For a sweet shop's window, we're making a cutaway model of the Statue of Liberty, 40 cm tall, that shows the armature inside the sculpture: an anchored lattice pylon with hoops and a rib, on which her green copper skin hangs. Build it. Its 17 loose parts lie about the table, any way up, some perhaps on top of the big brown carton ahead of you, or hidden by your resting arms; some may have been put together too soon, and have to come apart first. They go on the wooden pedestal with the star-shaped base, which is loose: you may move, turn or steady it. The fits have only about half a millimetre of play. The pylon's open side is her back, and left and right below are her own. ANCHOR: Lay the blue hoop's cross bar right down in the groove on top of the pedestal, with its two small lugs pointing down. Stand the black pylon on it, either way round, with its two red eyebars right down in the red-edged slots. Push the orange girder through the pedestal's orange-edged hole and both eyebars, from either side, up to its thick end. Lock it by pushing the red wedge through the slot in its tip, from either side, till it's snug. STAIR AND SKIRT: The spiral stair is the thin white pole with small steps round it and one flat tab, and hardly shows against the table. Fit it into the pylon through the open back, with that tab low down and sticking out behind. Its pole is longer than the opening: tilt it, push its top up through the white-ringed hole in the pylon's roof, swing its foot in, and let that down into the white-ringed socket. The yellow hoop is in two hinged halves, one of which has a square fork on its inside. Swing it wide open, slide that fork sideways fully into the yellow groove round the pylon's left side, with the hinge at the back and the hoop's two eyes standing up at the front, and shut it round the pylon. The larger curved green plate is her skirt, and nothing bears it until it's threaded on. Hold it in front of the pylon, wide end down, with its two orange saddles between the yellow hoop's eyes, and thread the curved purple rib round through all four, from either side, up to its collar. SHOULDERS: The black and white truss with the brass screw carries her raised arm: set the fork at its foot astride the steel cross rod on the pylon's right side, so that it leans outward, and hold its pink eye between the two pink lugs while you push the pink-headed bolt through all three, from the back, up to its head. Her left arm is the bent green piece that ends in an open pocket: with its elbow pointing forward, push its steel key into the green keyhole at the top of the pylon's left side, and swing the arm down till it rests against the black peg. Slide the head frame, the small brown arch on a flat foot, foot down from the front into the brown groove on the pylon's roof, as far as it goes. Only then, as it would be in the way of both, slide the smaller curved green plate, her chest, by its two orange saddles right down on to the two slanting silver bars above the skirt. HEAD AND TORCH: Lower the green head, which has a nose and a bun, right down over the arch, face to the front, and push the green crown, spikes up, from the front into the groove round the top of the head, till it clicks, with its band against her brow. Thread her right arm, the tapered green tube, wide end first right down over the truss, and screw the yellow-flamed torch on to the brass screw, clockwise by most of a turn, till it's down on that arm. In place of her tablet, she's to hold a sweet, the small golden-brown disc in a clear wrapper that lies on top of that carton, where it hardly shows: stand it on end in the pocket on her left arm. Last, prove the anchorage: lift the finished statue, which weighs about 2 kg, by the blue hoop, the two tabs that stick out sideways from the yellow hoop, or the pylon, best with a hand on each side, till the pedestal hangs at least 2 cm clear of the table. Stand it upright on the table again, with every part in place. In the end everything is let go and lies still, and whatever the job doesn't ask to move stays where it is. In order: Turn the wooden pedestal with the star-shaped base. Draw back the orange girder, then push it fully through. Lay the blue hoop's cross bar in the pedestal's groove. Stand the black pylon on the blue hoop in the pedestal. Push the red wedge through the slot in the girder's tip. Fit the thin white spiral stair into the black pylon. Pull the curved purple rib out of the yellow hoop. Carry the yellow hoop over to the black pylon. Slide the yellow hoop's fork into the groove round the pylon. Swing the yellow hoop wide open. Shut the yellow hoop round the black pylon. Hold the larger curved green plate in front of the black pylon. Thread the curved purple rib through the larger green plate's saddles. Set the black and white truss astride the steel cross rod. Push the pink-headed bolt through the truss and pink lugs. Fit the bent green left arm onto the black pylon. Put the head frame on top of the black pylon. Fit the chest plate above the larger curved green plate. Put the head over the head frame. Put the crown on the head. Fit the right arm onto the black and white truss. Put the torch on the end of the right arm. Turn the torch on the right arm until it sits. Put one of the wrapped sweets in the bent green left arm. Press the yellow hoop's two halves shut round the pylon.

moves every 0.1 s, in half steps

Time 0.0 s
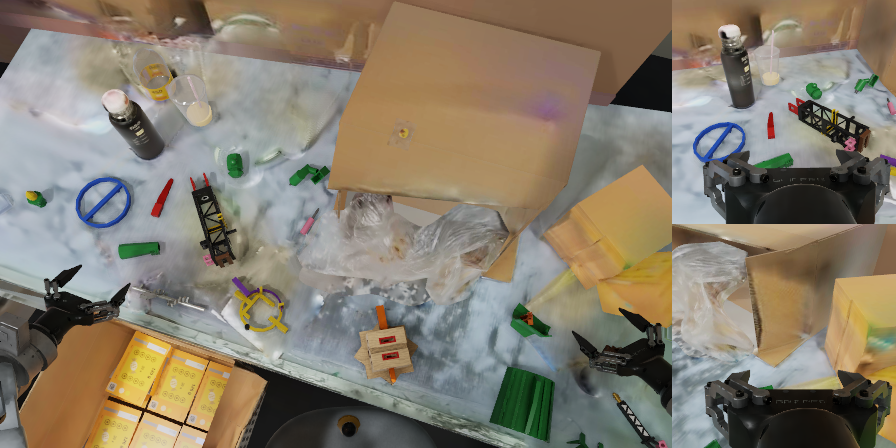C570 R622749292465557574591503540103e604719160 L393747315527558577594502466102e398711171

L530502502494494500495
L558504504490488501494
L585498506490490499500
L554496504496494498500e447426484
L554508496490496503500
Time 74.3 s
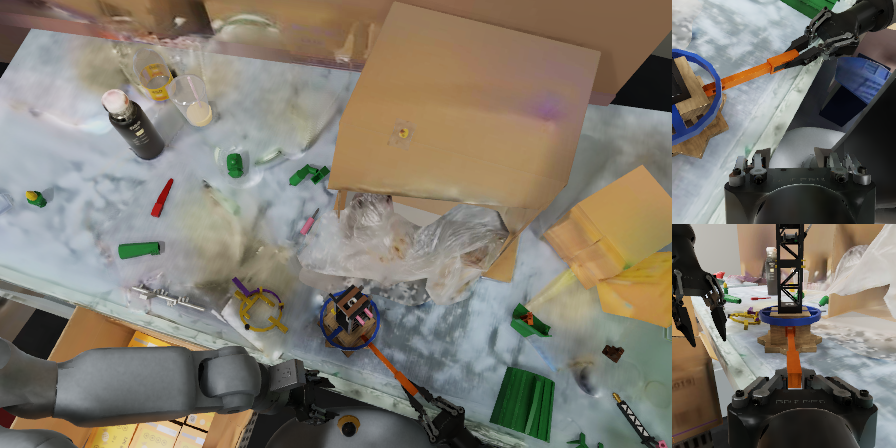C570 R537782264435525572575501567016e599703144 L502780256556582492516480403054e383668256

R498500504
R496500504
R496500504
R496500504
R496500504
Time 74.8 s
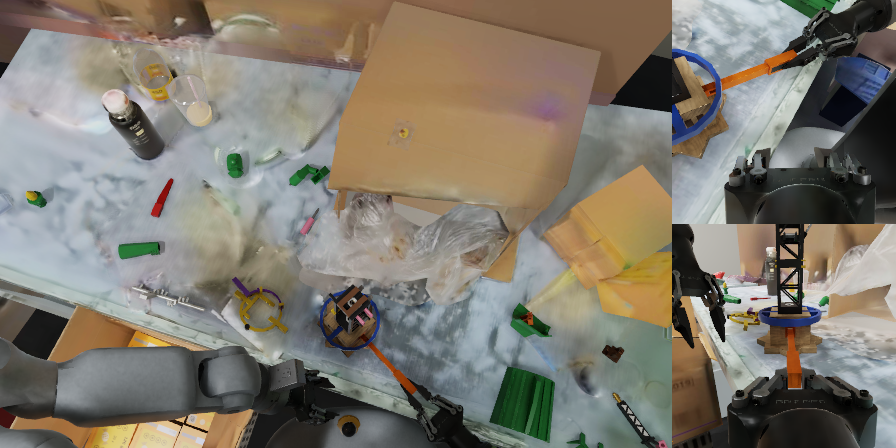C570 R536782265435525572575501567016e599704145 L502780256556582492516480403054e383668256

R496500504
R496500504
R494502506
R492502507
R494502506
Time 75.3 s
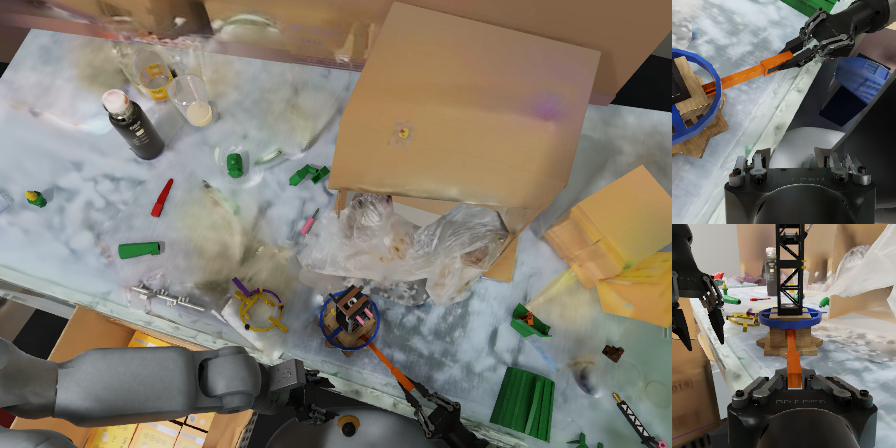C570 R535781267435525572575501566016e598705145 L502780256556582492516480403054e383668256

R494502506
R492502507
R494502506
R496502504
R496502504
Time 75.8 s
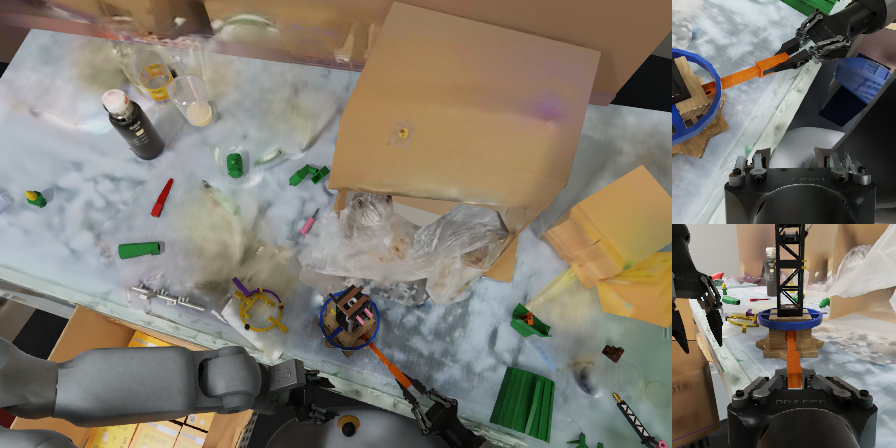C570 R534782268435525572575501566016e598706146 L502780256556582492516480403054e383668256

R496502502
R496502502
R496502504
R496502504
R494502504
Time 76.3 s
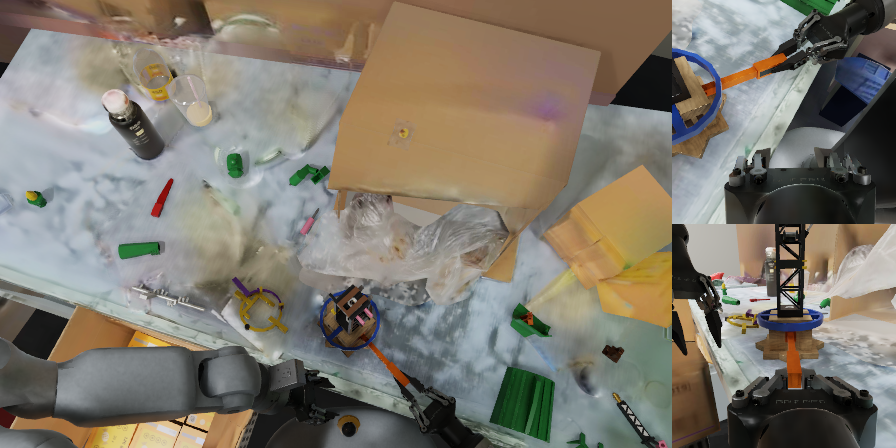C570 R533782269435525572575501566016e597707146 L502780256556582492516480403054e383668256

R492502507
R493502509
R493502509
R492502507
R492502507
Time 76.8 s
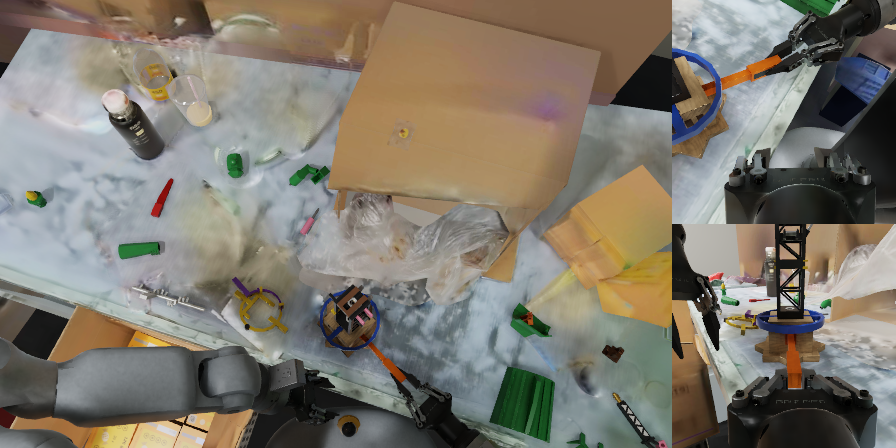C570 R531782271435525572575501566016e597709147 L502780256556582492516480403054e383668256

R493502509
R493502509
R492500507
R492500507e509504507
R493502509e511506509
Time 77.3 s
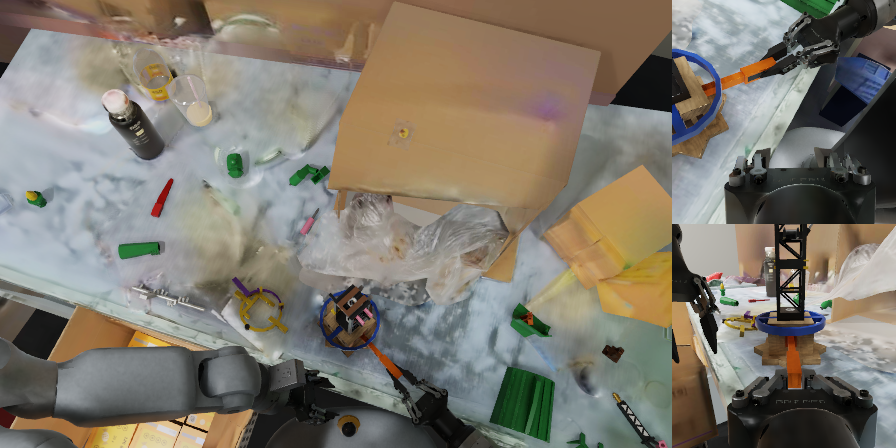C570 R529782273436525572575501566016e596710148 L502780256556582492516480403054e383668256

R493502509
R494502506
R496502504
R496502502
R496502502
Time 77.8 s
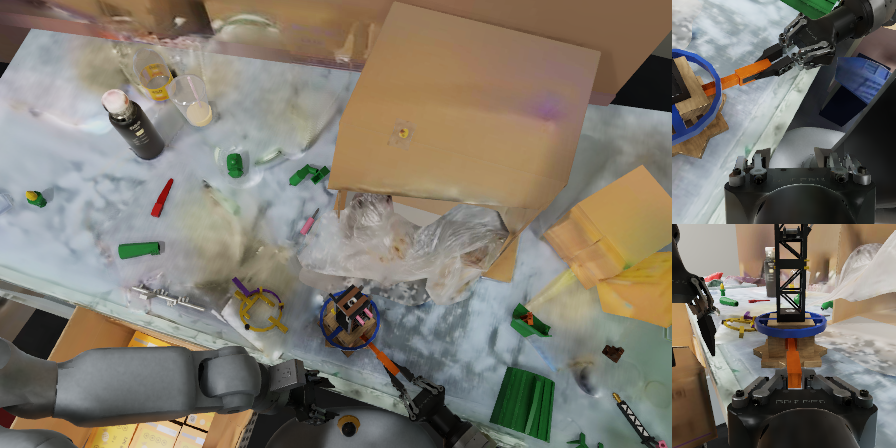C570 R528782274435525572575501566016e597711149 L502780256556582492516480403054e383668256

R496502504
R496500504
R494500504
R492502507
R493502509
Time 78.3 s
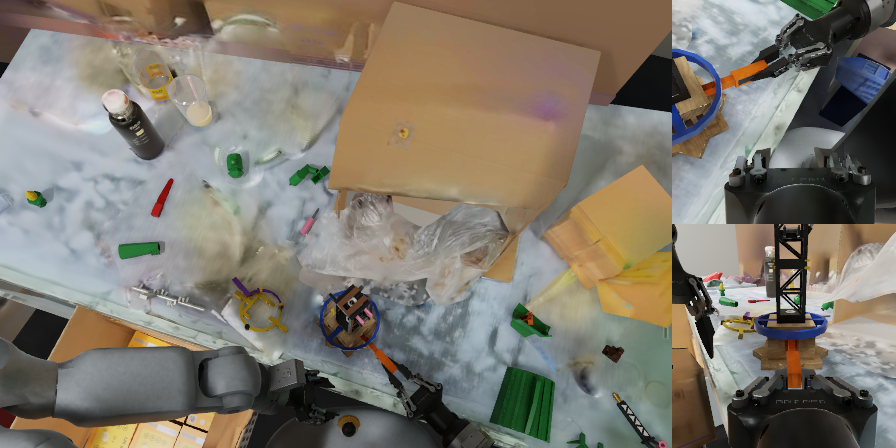C570 R527782276435525572575501566016e596712150 L502780256556582492516480403054e383668256

R493502509e509506509
R493502509e509506509
R500500500
R500500500
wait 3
R496500504
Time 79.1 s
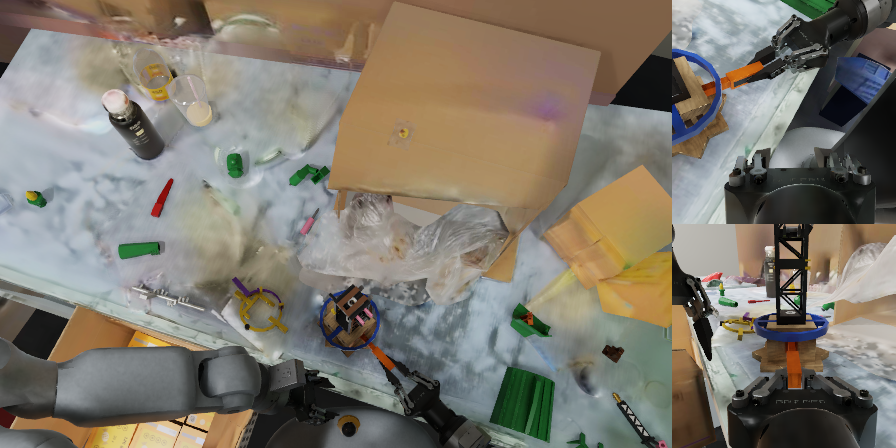C570 R526782277435525572575501567016e597713151 L502780256556582492516480403054e383668256

R494502506
R493502509
R494500506
R494500506
R494500506
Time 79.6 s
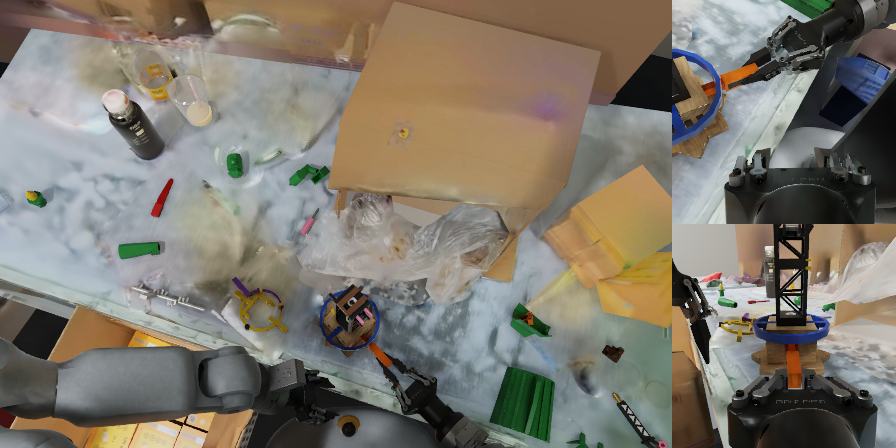C570 R524782278435525572575501567016e597715152 L502780256556582492516480403054e383668256

R493500509
R494500506
R494500506
R493500509e509506509
R491500511e509508511
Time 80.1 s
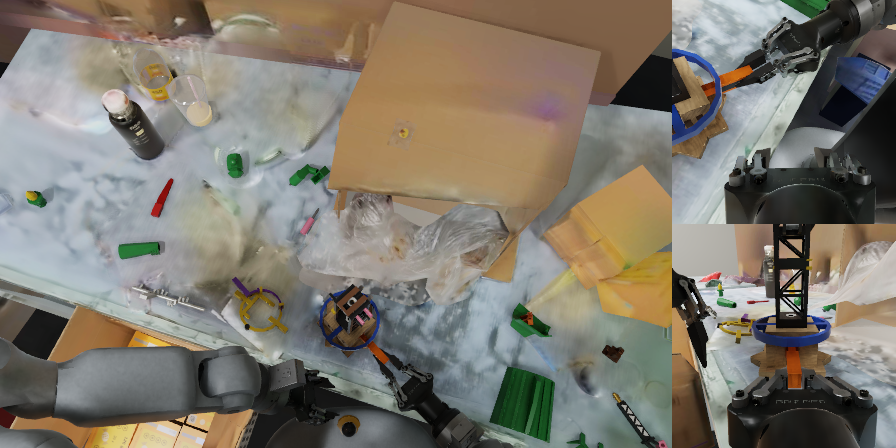C570 R523782280436525572575501566016e596716153 L502780256556582492516480403054e383668256

R494500506
R494500506
R494502506
R493500509
R494500506
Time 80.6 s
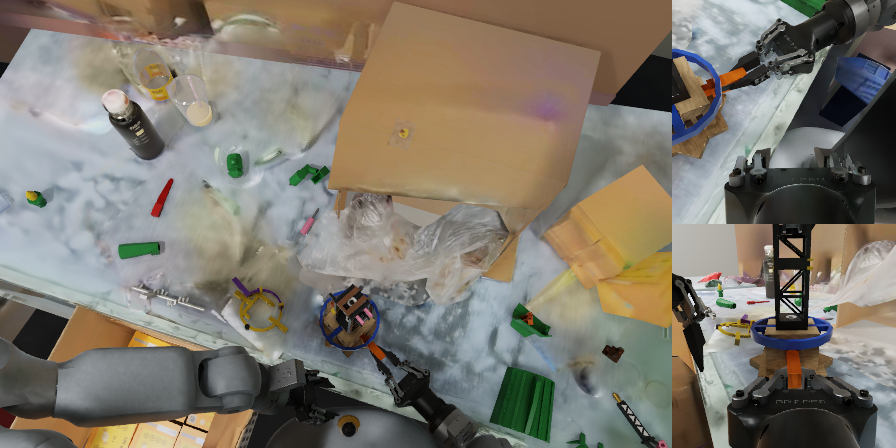C570 R521782282435525572575501567016e596718155 L502780256556582492516480403054e383668256

R494500506
R494500506
R493500509
R494500506
R496500504e511502507
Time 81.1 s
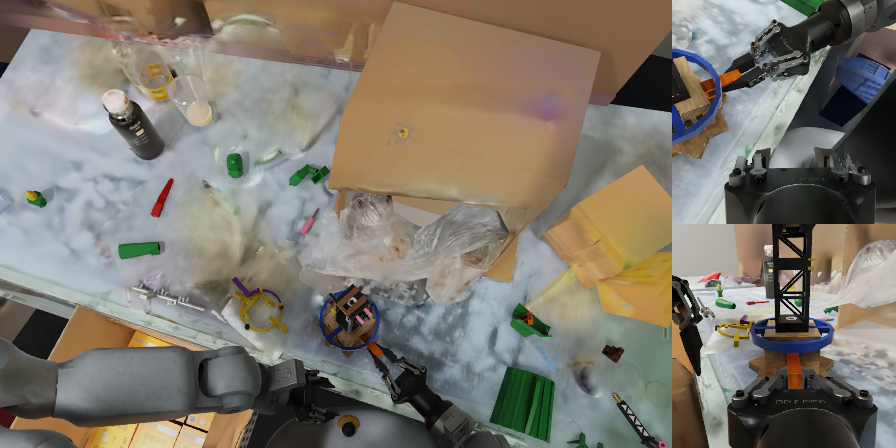C570 R520782284435525572575501566016e596719156 L502780256556582492516480403054e383668256

R498500502e513502509
R498500502
R496500504
hold
hold
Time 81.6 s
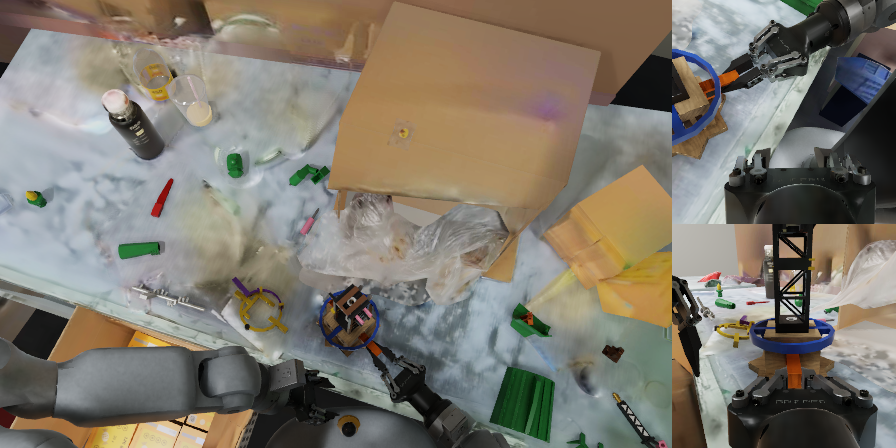C570 R519782284435525572575501567016e597719157 L502780256556582492516480403054e383668256

hold
hold
R500500502500500500514
R500500502500500500508
R500500500500500500506
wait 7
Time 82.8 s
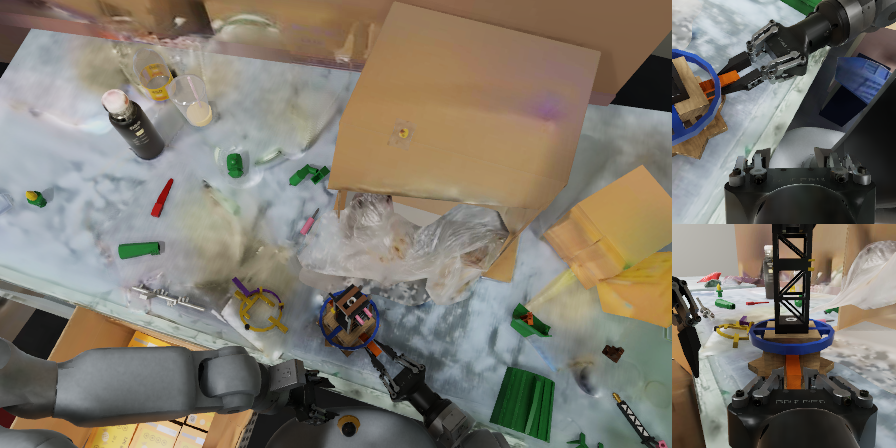C570 R519781284435525572575501567023e597719157 L502780256556582492516480403054e383667254

L477494518502494500484
L454490535504488498484
L443488544506486498489
L441488544506486498500
L443486546504486498500
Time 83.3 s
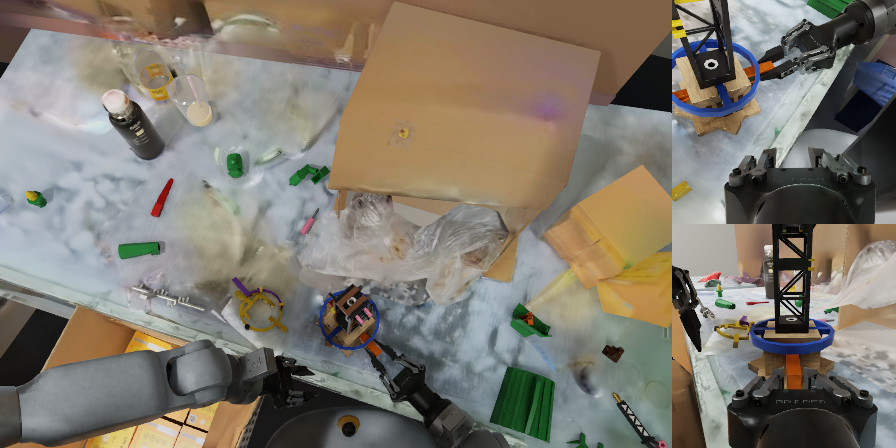C570 R519782284435525572575501567023e597719157 L490777265558582501525483405039e376663241

L443488544504486498500
L443486546506488498500
L441488544506488498500
L441488548506486498500
L441488546504486500500
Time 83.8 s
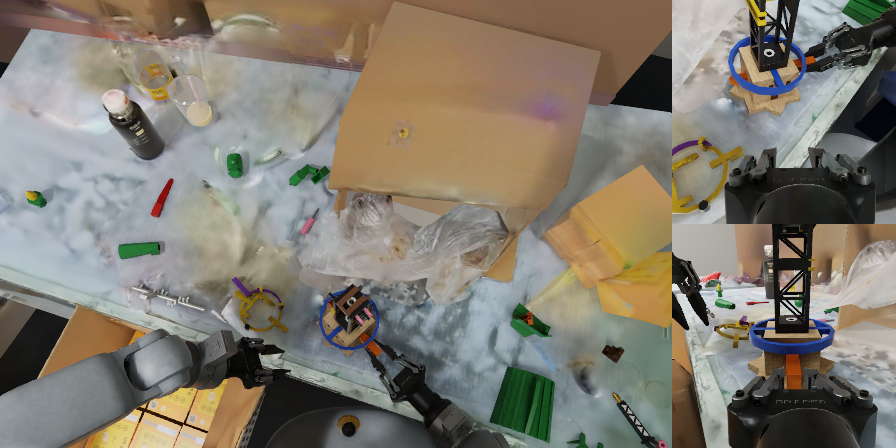C570 R519782284435525572575501567023e597719157 L476774276559580511535486407039e371660225

L441486546506486500500
L441484550506486498500e492502444
L441486548506486498500
L439488548506486498500
L439488544506486498500
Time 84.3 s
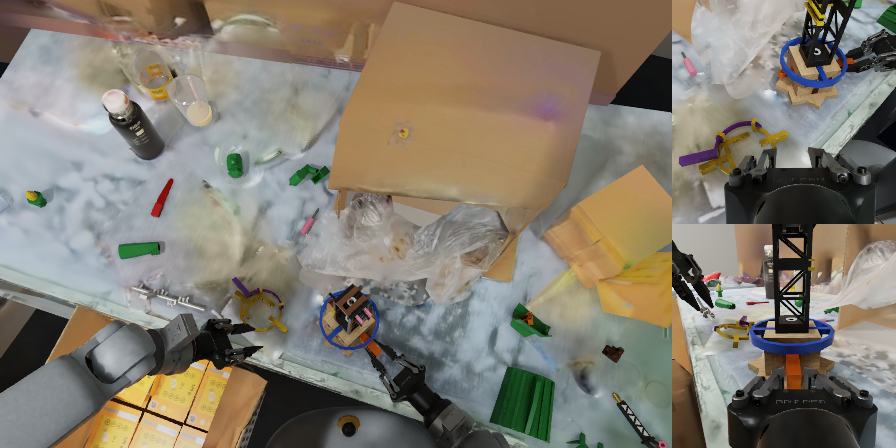C570 R519782284435525572575501567023e597719157 L461771287558578521546490412039e370660213

L439486548506486500500
L441484548506486498500
L441484548506486498500
L437486547504486498500
L439486548506486498500
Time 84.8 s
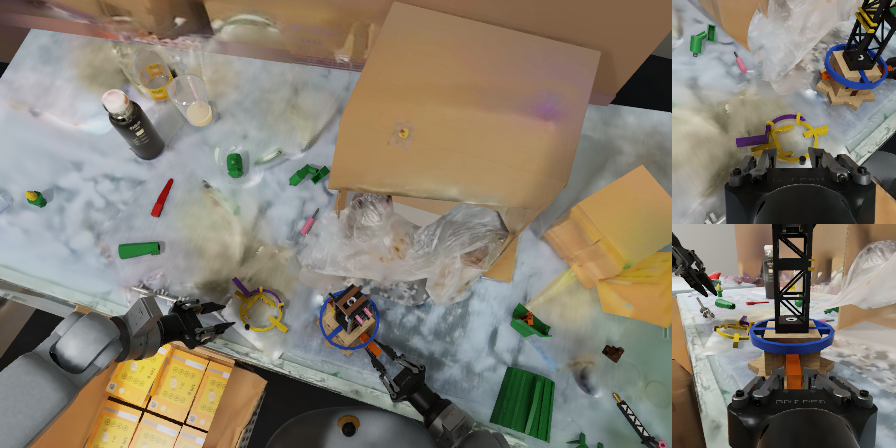C570 R519782284435525572575501567023e597719157 L447767298557576531556492418039e369660207

L437486551506486500500
L439490548506486498500
L439492550508484497500
L435498547506482498500
L437504549506482498500
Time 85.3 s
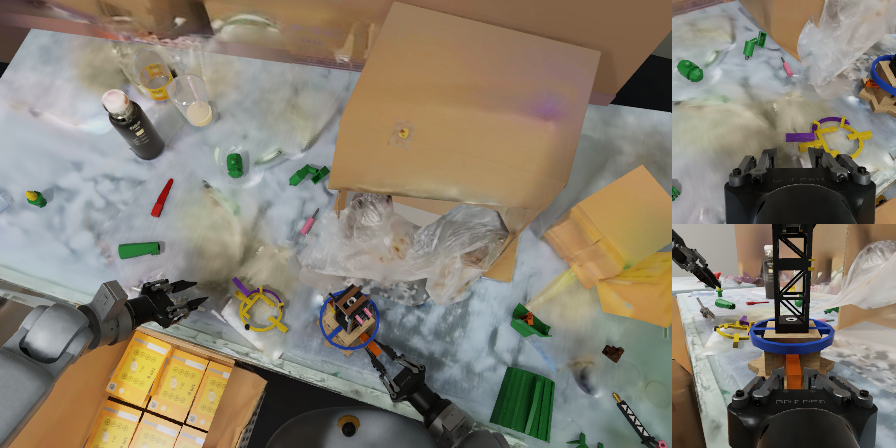C570 R519782284435525572575501567023e597719157 L432765311554573543567495426039e369660206

L439512550508480497500
Re508500505 L441516546508480497500
Re508500505 L443522542506480498500
L443526544506478498500
L447530544506478498500
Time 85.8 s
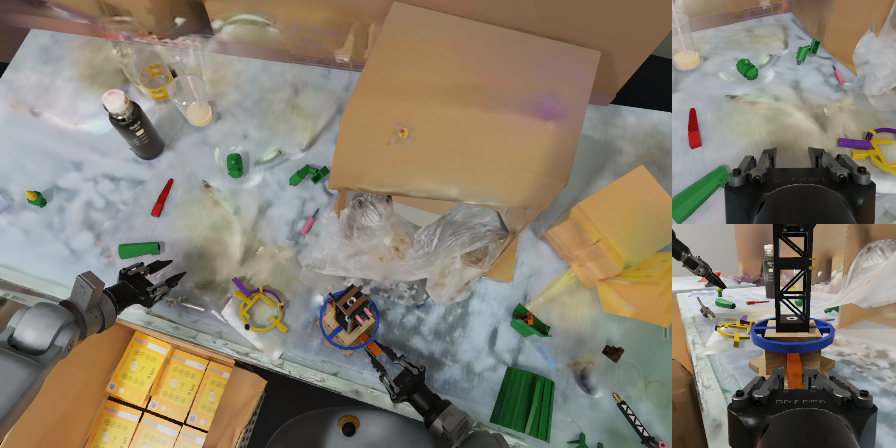C570 R519782284435525572575501567023e598718157 L419769324546567558579497439039e369660212

R511494489 L447534542506478498500
R524488474 L447534542508478497500
R531488464 L447536540508478497500
R533488464 L447538540506478498500e504524530
R531488464 L447536542506478498500e506530528
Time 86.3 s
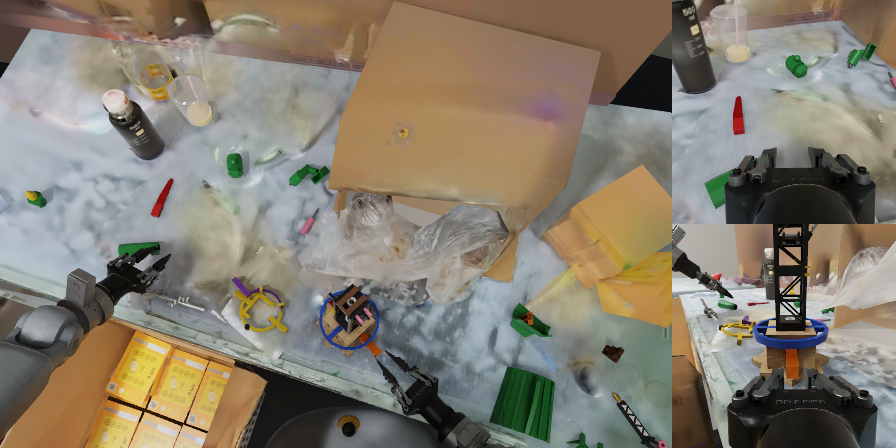C570 R525779277436525572575501566023e602712153 L406777335536561570590498456039e370663221

R530488466 L451528542508478497500
R519492479 L468518526506486500500
R507498491 L473516520504490500500
L473516522504488500500
L475516520502490500500
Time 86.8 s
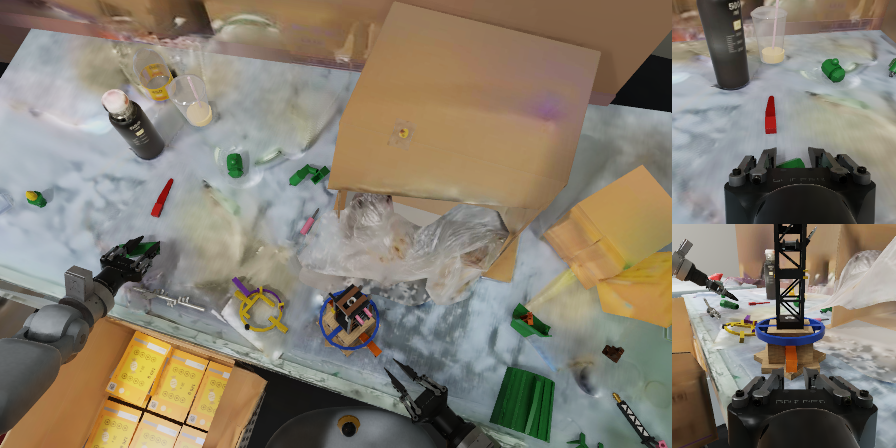C570 R529778274436525572575501566023e605708151 L398782343527557577595498468039e372667227

L481514513502492498500
L483512511502494500500
L487510509502494500500
L489506509
L490508505502496500500
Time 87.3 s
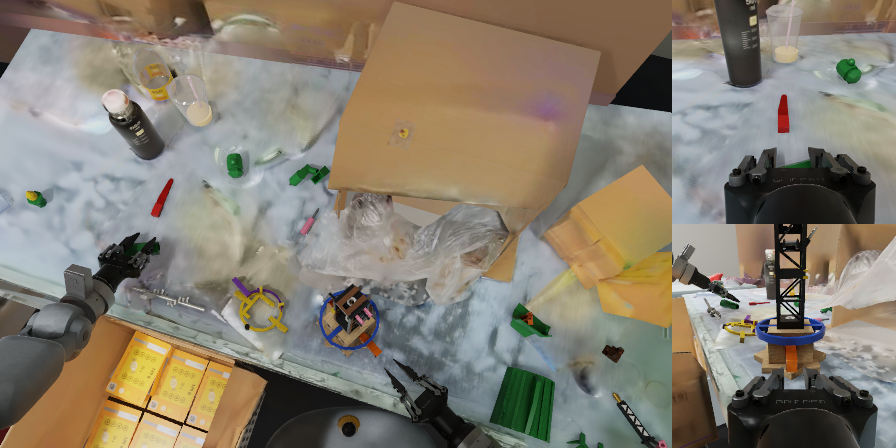C570 R529778274435525572575501566023e605708151 L395784346523556580596498473039e372669230

L490506505
L492506505500496500500
L490504507
L496504504
hold
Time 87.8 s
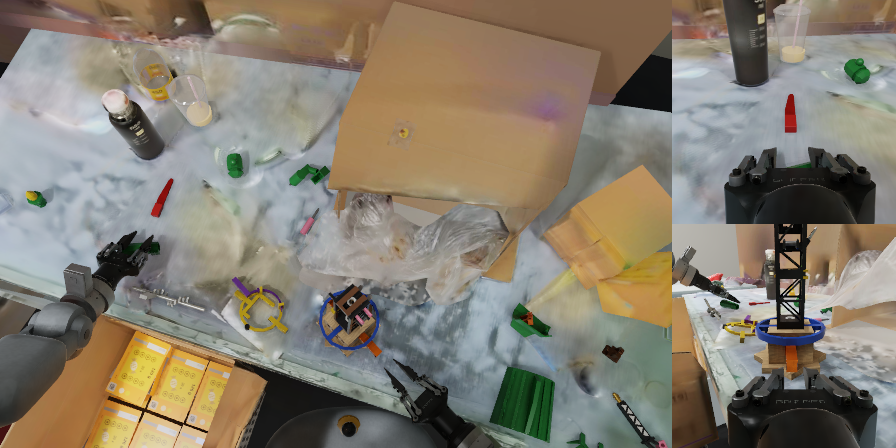C570 R529778274435525572575501566023e605708151 L393785347521555580597498476039e373670231

hold
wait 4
L506502528
L511504547
L512500549
L503504538
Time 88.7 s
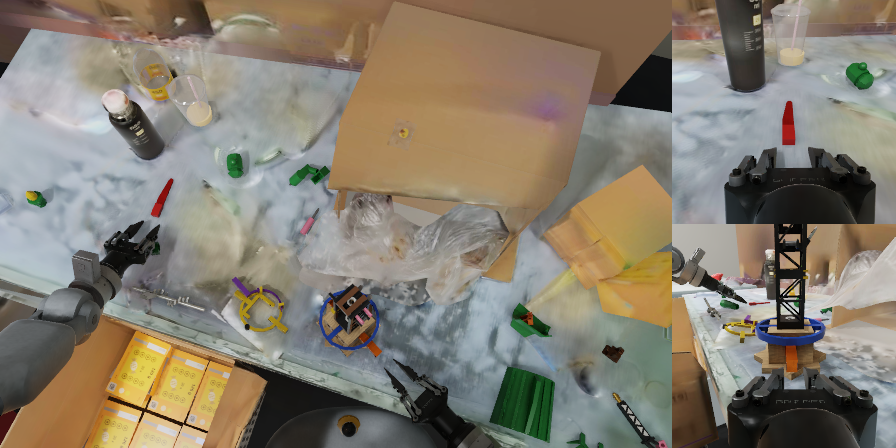C570 R529778274435525572575501566023e605708151 L396786355522555580597498475039e375673236

L500508532
L504508526
L501508516
L499508512
L501508512
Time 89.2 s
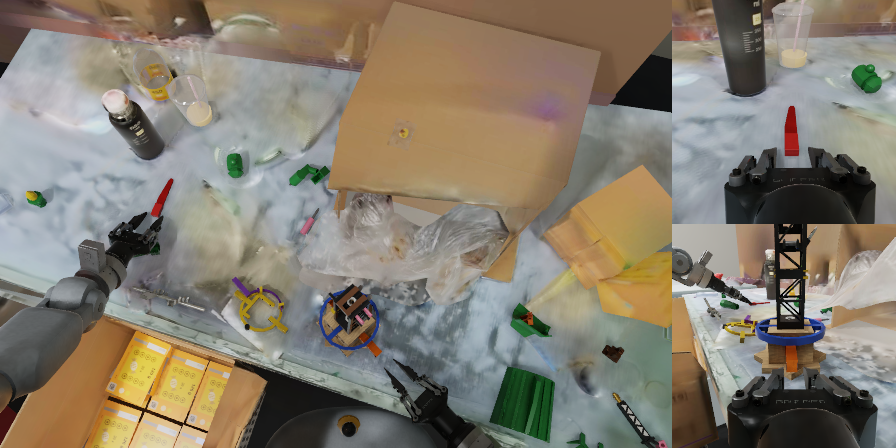C570 R529778274435525572575501566023e605708151 L397788360522555581597498475039e377675241

L501508512
L501508512
L501510512e504516504
L501508508e504514502
L498504502502500500462
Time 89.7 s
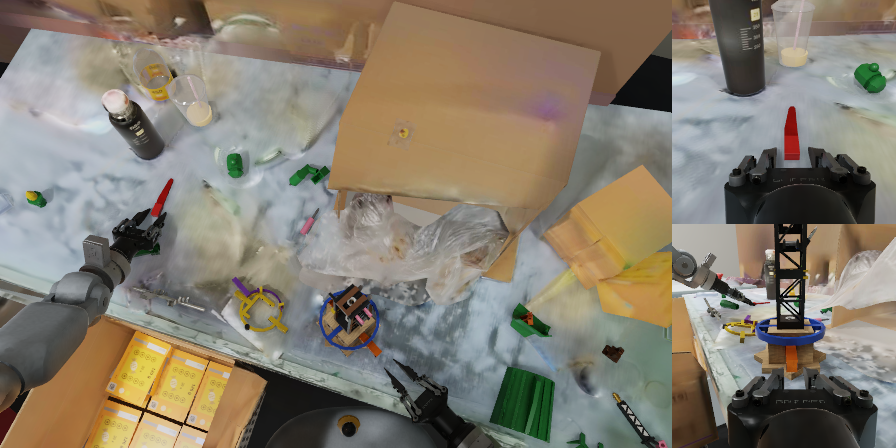C570 R529778274435525572575501566023e605708151 L397790363522555581597498475033e378678243

L498500500502500500462
L500502500500500500474
L500500500500500500484
L500500500500500500484
L500500500500500500484
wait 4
L500480494
L501458488
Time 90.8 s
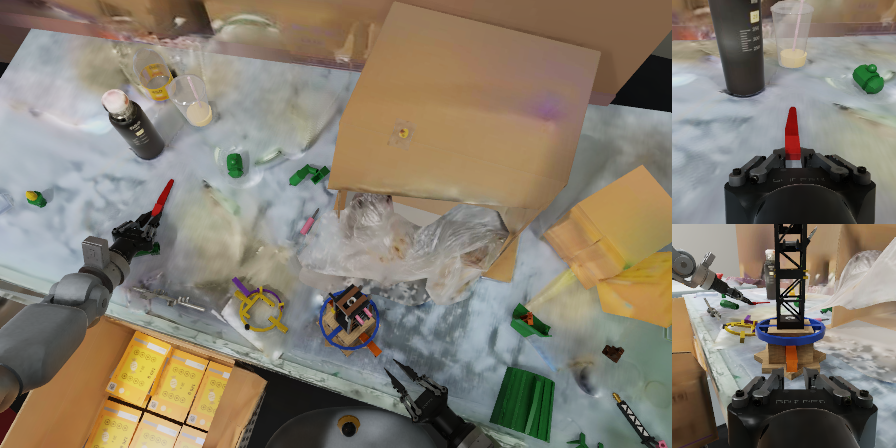C570 R529778274435525572575501566023e605708151 L397788362522555581597498475018e378677241

L518452475500504500490
L543460461496508500490
L542476467496506500490
L546480467496506498490
L551486456494510500490
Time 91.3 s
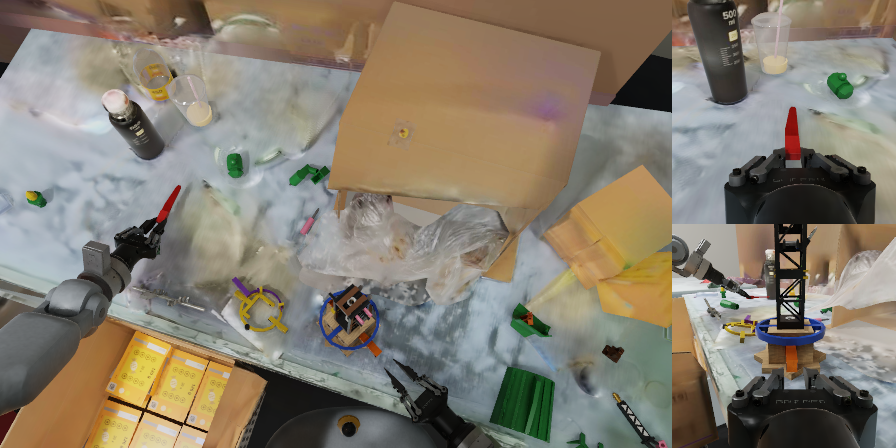C570 R529778274435525572575501566023e605708151 L405780354525558578596498471018e374670233

L557484452494510500490
L538488471498506500490
L540492469498506500490e494498474
L545492459498508500490e494498470
L559492450496510498490
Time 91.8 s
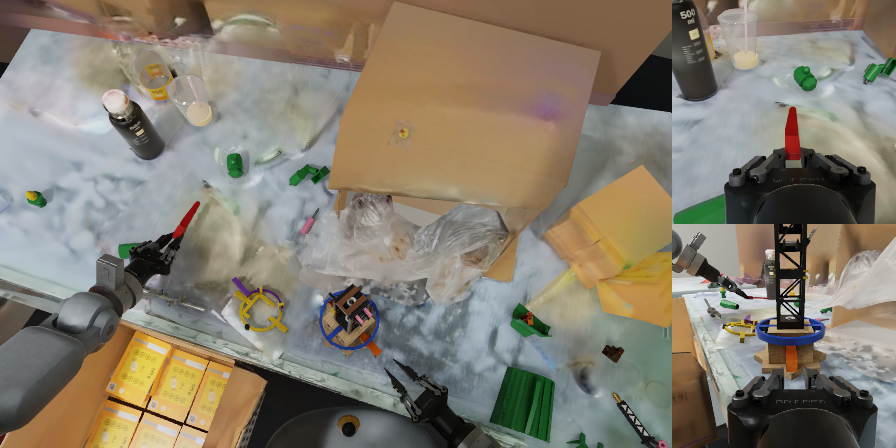C570 R529778274435525572575501566023e605708151 L417778343530560574593497464018e372668227

L540492469498508500490
L538494469500508500490
L543496459502510500490
L556498446500512500490
L537502461498506500490
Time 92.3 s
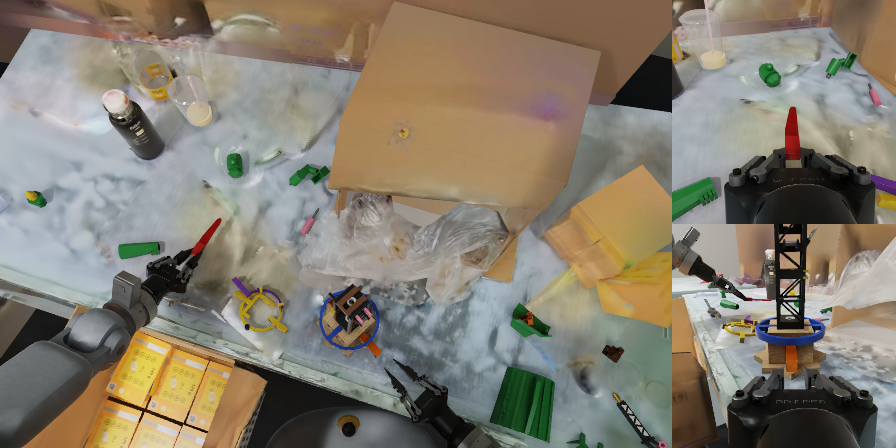C570 R529778274435525572575501566023e605708151 L428777334536560571590497456018e371666223

L537502463502506498490
L545504455504510498490
L554508442502512498490
L533502464500508500490
L533502464502508500490
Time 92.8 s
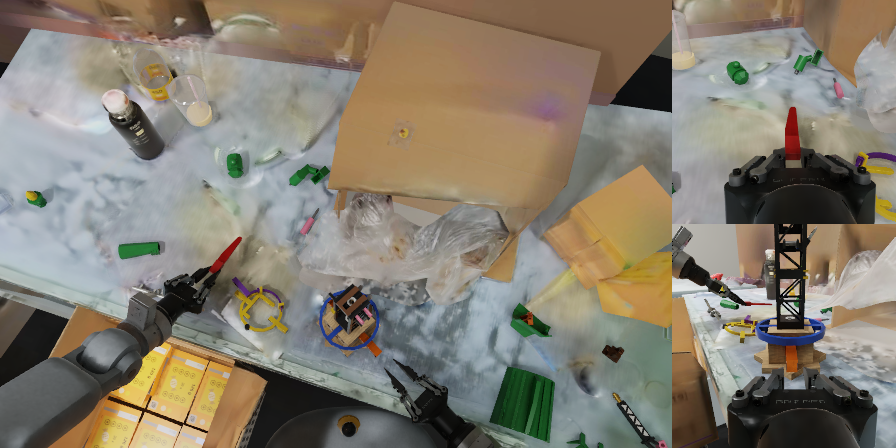C570 R529778274435525572575501566023e605708151 L438778324542558569586497449018e370666221

L543502457504510500490
L556508442502510498490
L535504461502506498490
R506500494506492498500 L535504461502508498490
R511498487512486495500 L541502457504510498490
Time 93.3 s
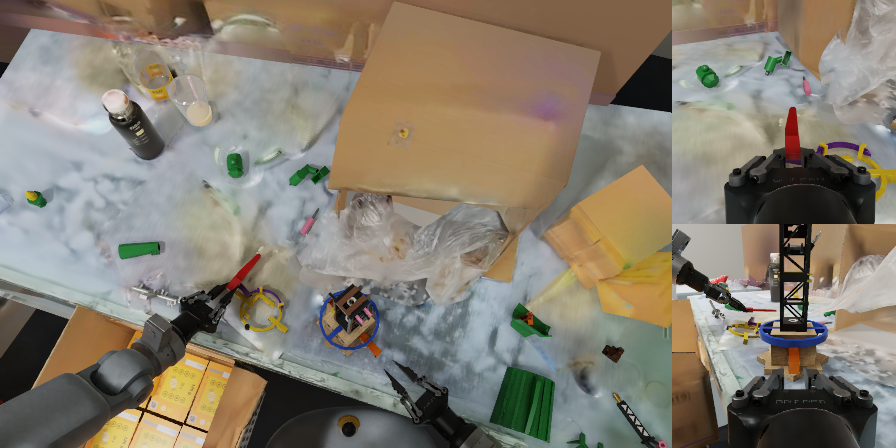C570 R529777273433523570572498569023e606707151 L448779314549556567582498442018e370666220

R517504487511486491500 L552506444502512498490e499510490
R512504493508490493500 L535504463502508498490e499510490
R512502493508490495500 L536500467502506498490
R513502489512486493500 L543500459504508500490
R517504487511484491500 L556502446504512498490
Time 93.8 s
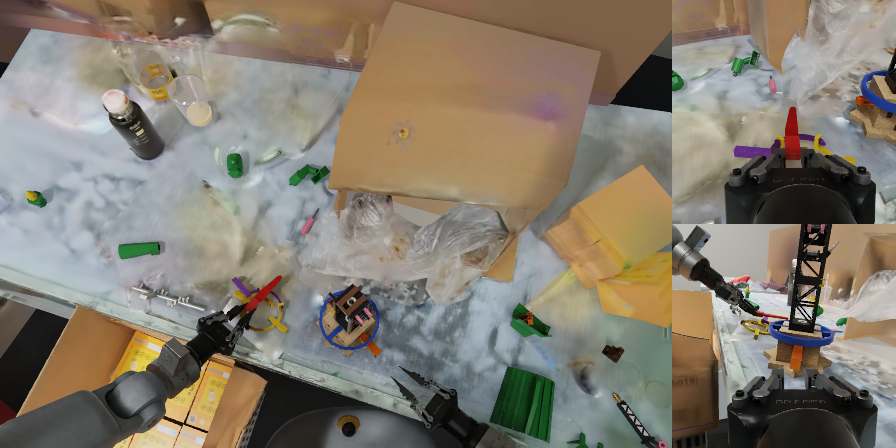C570 R532777269426521564563488577023e612706154 L459780303555554564577499436018e371668219

R514504493508490493500 L539504461502508498490
R514502493508490495500 L536504465502508498490
R513500489512486493500 L547502459504510498490
R515504489511486491500 L551504450502510498490
R512502493508490495500 L537502463502508498490
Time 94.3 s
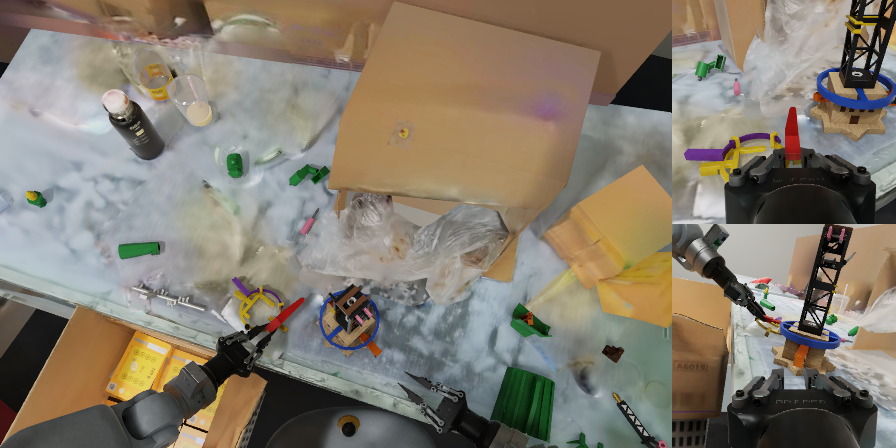C570 R535777266420519557553478582023e617705157 L470781293561551561571500430018e371671221

R506502498 L535500479502506498490
R504502502 L535502489
L533500492502504500490
L525500490
L520502493
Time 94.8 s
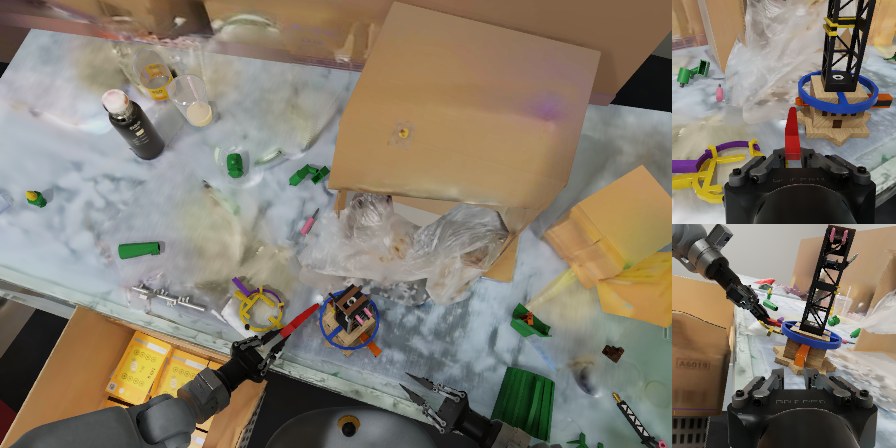C570 R535777266420519556552477582023e617705158 L477781291562550560569500428018e372674224

L518502493500502498490
L516500495
L512500495e502508494
L512500495500502500490e502508494
L512498497
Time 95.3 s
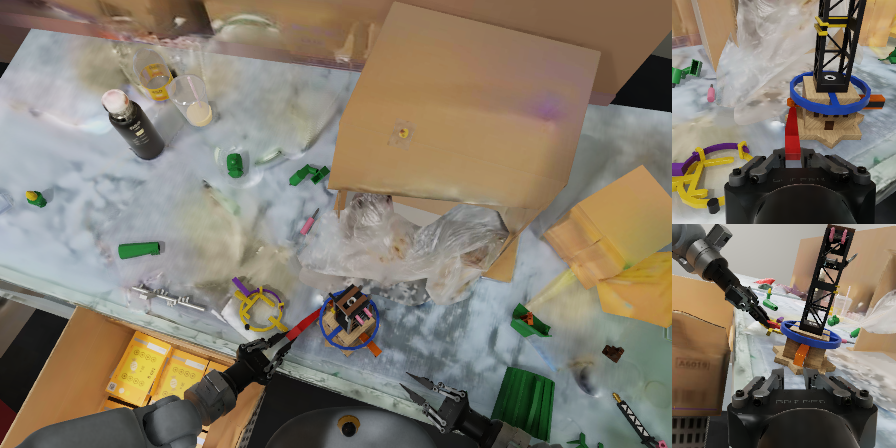C570 R535777266420519557552477582023e617705158 L480782289564550559568500427018e372676224

L512498499
L508498497
L504498500
hold
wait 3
L506500498502502500490
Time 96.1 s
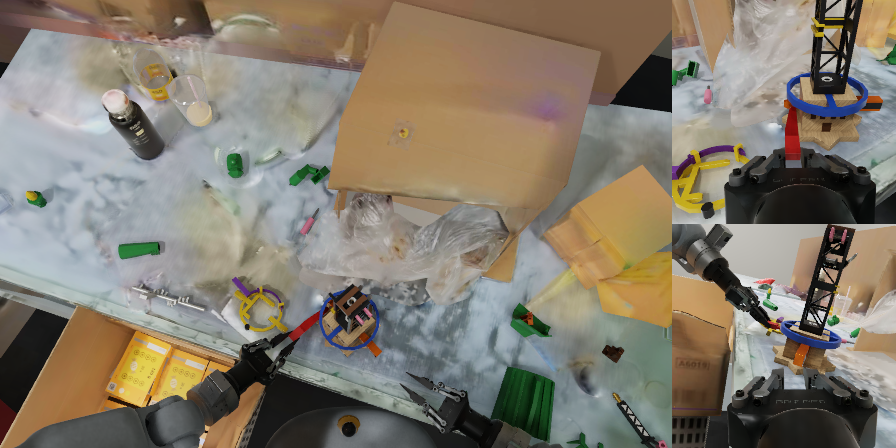C570 R535777266420519557552477582023e617705158 L481781289564550559568500426018e373677225

L512500495
L514502495
L508502495
L504500496
hold
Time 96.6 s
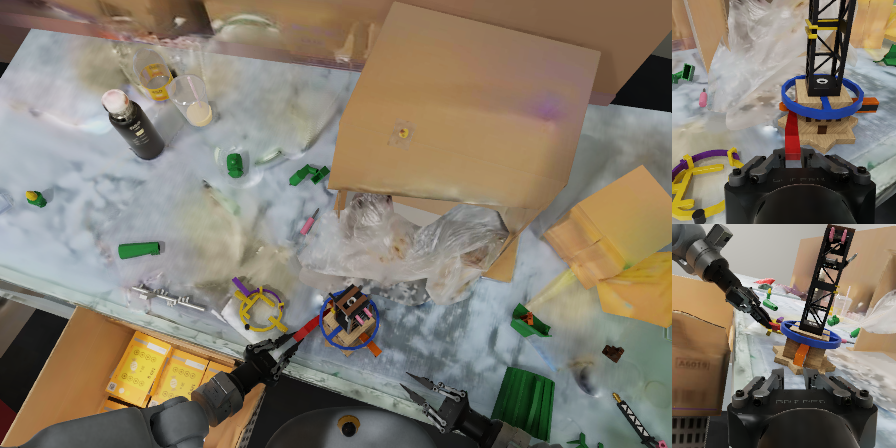C570 R535777266420519557552477582023e617705158 L483781289564549559567500426018e373678225

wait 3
L500500500
L502500502
L504500504
L504500506
L506498506
L506498506
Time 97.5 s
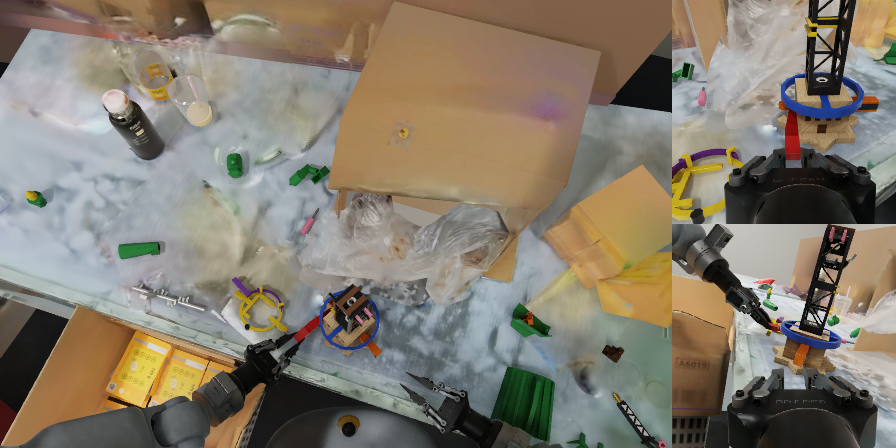C570 R535777266420519557552477582023e617705158 L484782289564550559567500426018e373679226

L506498506
L507498508
L507496508
L500500500
hold
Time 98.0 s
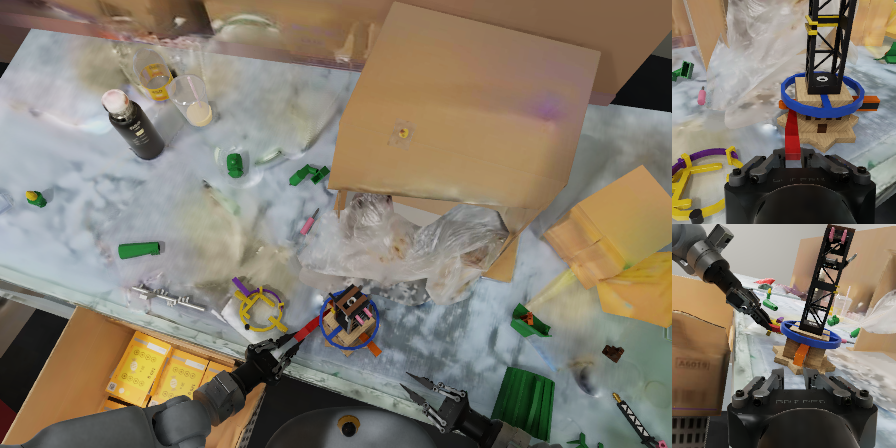C570 R535777266420519557552477582023e617705158 L484782289564550558567500426018e373679226

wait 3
L502498502
L502496504
L504496504
L504496506
L506496506
L509496507
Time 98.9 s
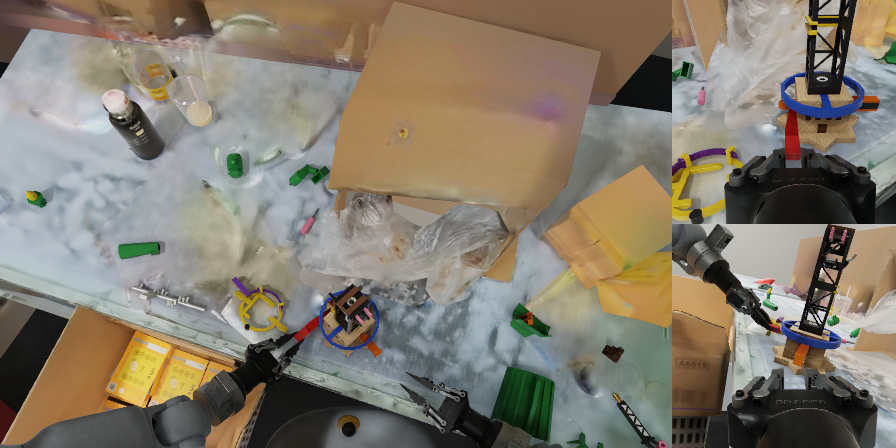C570 R535777266420519557552477582023e617705158 L484783289564550558567500426018e373679226

L509496509
L500500500
L500500500
hold
hold
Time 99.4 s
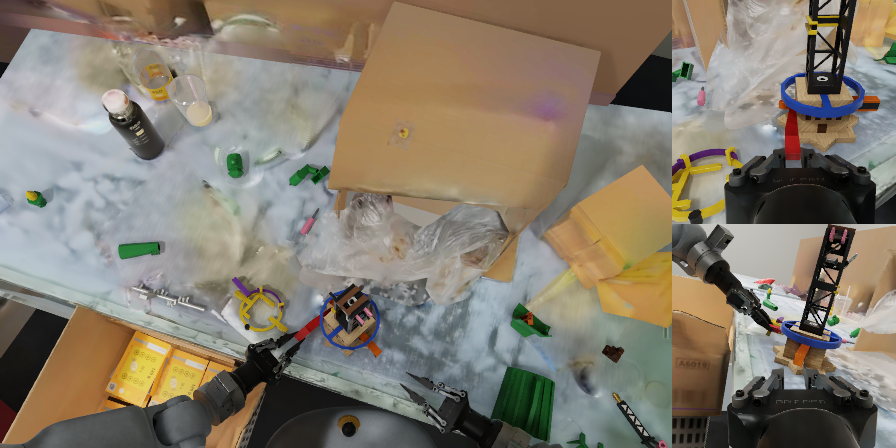C570 R535777266420519557552477582023e617705158 L484783289564549559567500426018e374679226

hold
L498496500
L496492498500502500490
L498494498
L500496500
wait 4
L502496504
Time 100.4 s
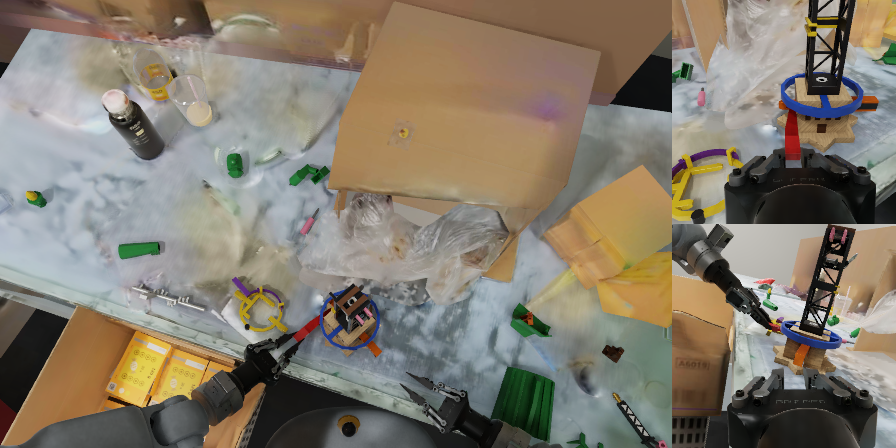C570 R535777266420519557552477582023e617705158 L484782289565549558567500425018e373678226

L502496504502500498490
L504498504
L502502504
L502502504
L504502504
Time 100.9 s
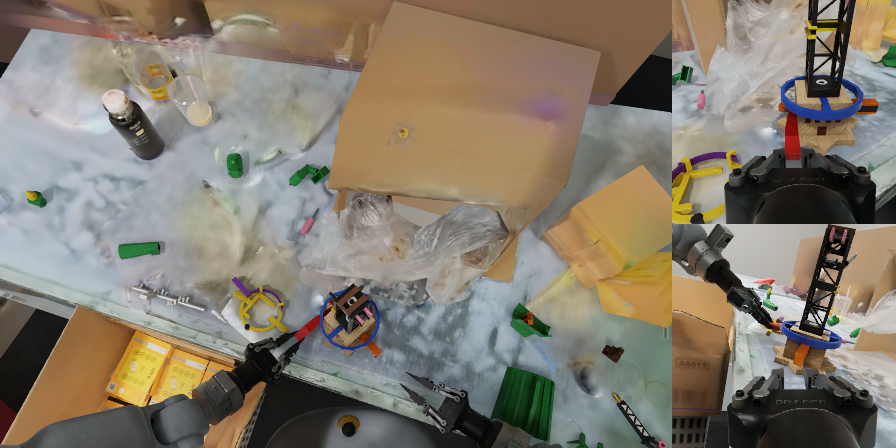C570 R535777266420519557552477582023e617705158 L484782289565548558567500425018e373679226

L504500506
L506500506
L506498506
L504498506
L504498506
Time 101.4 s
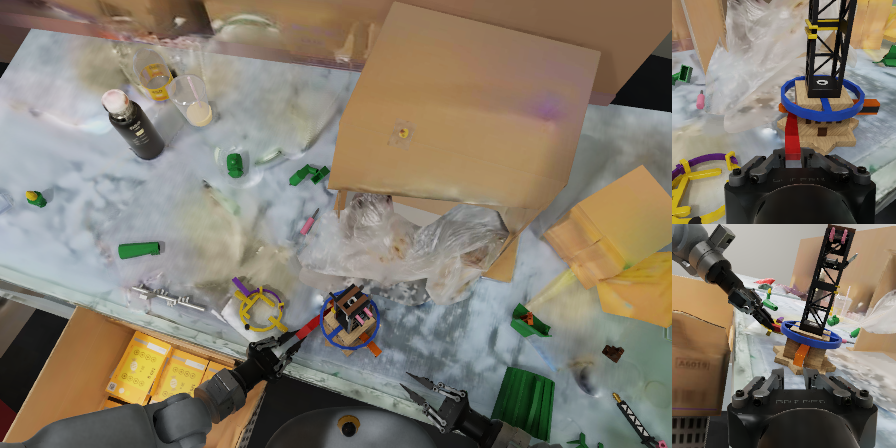C570 R535777266420519557552477582023e617705158 L485782290565549558567500425018e374679227

L507498508
L509498509
L511498511
L509498509
L511498509
